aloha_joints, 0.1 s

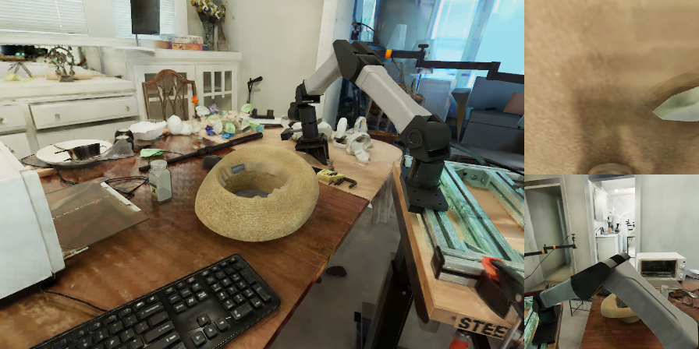R joints -46 153 115 -63 11 -45, 241 -340 21, -26 0 -97, 0 -100 0, 62. Camera 169 671 389, 27 -87 -41, -95 -32 5
[-0.805, 2.666, 2.013, -1.102, 0.184, -0.789, 0.84]

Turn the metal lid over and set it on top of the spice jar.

[-0.806, 2.659, 1.982, -1.077, 0.182, -0.792, 0.85]
